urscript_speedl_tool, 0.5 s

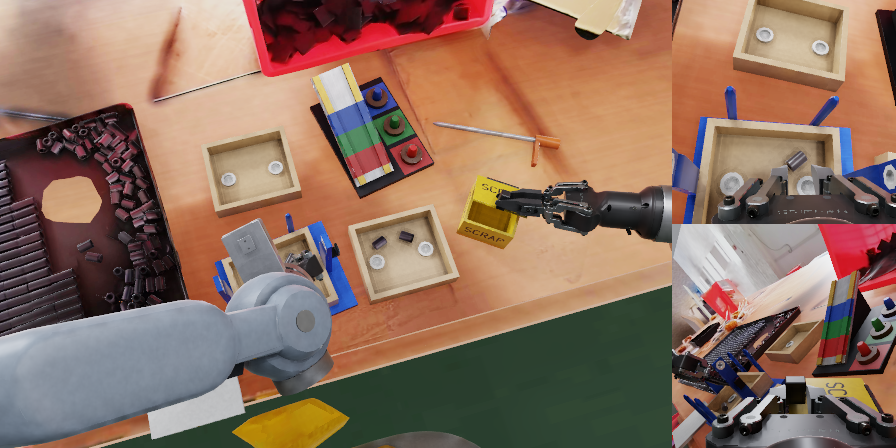R 234 728 310, -96 22 19, 29 59 76, 18. L -67 776 231, -4 89 45, 89 -17 42, 22. Camera 837, 0 94 35, 100 0 0

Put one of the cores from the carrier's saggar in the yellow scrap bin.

speedl(in_tool([0.055, 0.022, -0.016, 0.23, -0.01, 0.82]), a=5) # right
rq_move(255) # right
speedl(in_tool([0.000, 0.000, 0.000, 0.00, 0.00, 0.00]), a=5) # left
rq_move(197) # left
